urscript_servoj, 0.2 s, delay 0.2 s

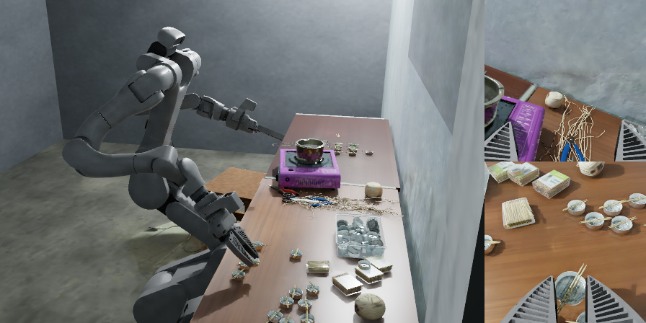R joints -122 -29 33 -143 62 -53 -25, 219 -407 62, 66 -11 -74, -17 -99 0, 35. L joints 141 -18 -9 -168 -17 31 -11, 220 258 245, 94 0 -34, 12 -94 32, 119. Base. Camera 455 -1729 866, -19 92 -34, 98 20 0
servoj([-2.1315, -0.4988, 0.5747, -2.4981, 1.0793, -0.9217, -0.4436]) # right
rq_move(181) # right
servoj([2.4571, -0.3128, -0.1524, -2.9352, -0.3014, 0.5402, -0.1895]) # left
rq_move(3) # left
set_base([0.000, 0.000, 0.0000])

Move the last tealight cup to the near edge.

servoj([-2.2433, -0.5429, 0.5551, -2.5537, 0.9911, -0.8581, -0.3272]) # right
rq_move(193) # right
set_base([0.000, 0.000, 0.0007])
